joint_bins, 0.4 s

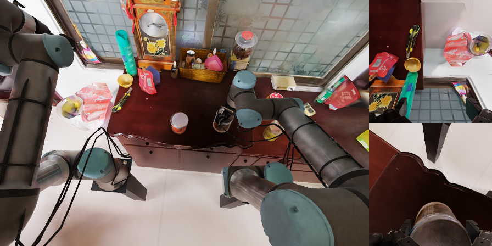R joints 97 -110 138 -118 -90 -26, 279 -182 122, 0 0 -100, -55 84 0, 82. L joints 94 -121 110 -108 -92 4, 368 498 427, 49 0 -87, 0 100 0, 87. Camera -184 7 957, 46 2 -89, 8 -100 2

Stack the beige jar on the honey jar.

79 161 97 126 128 121 125 128 128 128 128 128 128 255
